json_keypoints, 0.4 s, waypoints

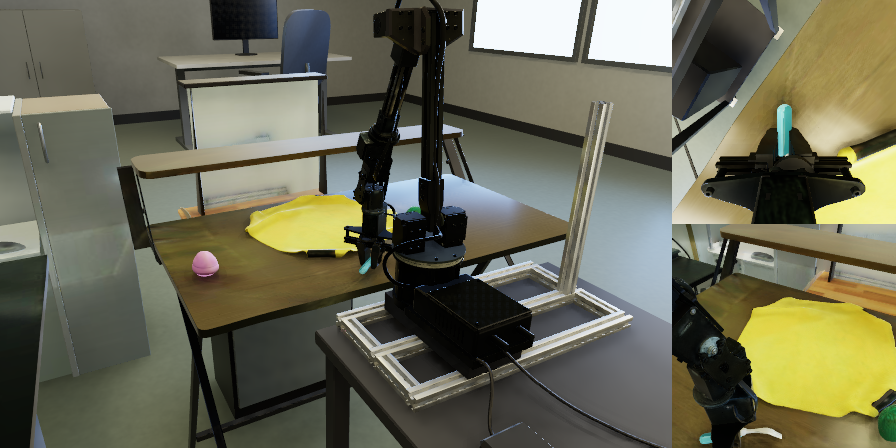R 183 -25 20, 2 0 -100, 80 59 2, 13. Camera -509 419 430, 81 -44 -39, -48 -88 0
{"arm": {"points": [180.5, -24.6, 139.6, 170.0, -34.5, 19.4, 196.1, -15.1, 19.9]}}

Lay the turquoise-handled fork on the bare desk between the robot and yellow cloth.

{"arm": {"points": [178.6, -23.8, 134.9, 172.0, -29.8, 14.8, 188.1, -18.0, 15.0]}}
